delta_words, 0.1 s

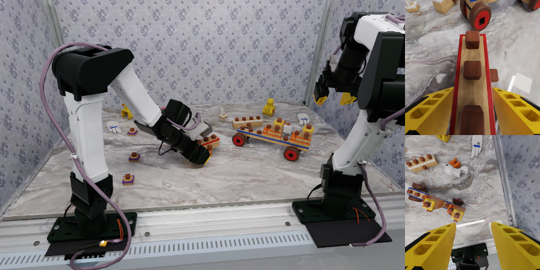R 398 293 716, 5 93 36, 99 0 -14, 58. L -7 489 721, 58 70 42, 58 1 -82, 59. Camera 510, 0 50 87, 100 0 0

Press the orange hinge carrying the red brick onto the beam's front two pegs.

R left 27 down 1 away 23 tipnear 2 ccw 13 tipright 2 open 1 L left 4 up 2 near 3 tipaway 0 close 1
